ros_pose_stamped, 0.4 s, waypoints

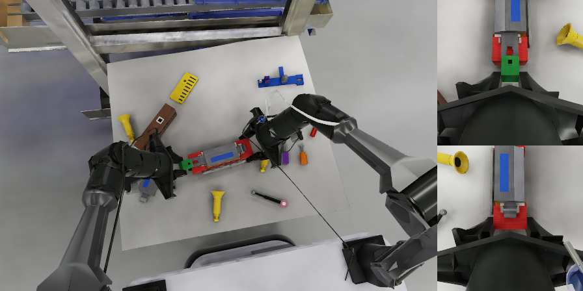R 341 -37 21, -7 53 -84, 99 11 -1, 50. L 320 151 42, 5 -46 -89, -99 -10 0, 24. Camera 161 84 750, 27 -6 -96, -19 -98 1
right_pose: {position: {x: 0.3406, y: -0.0370, z: 0.0214}, orientation: {x: -0.642, y: -0.713, z: -0.184, w: 0.211}}
right_gripper: {position: 0.0500}
left_pose: {position: {x: 0.3201, y: 0.1507, z: 0.0421}, orientation: {x: 0.721, y: -0.650, z: 0.177, w: 0.161}}
left_gripper: {position: 0.0238}

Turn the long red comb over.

right_pose: {position: {x: 0.3407, y: -0.0373, z: 0.0214}, orientation: {x: -0.643, y: -0.713, z: -0.184, w: 0.211}}
right_gripper: {position: 0.0077}
left_pose: {position: {x: 0.3215, y: 0.1511, z: 0.0420}, orientation: {x: 0.724, y: -0.648, z: 0.174, w: 0.158}}
left_gripper: {position: 0.0000}
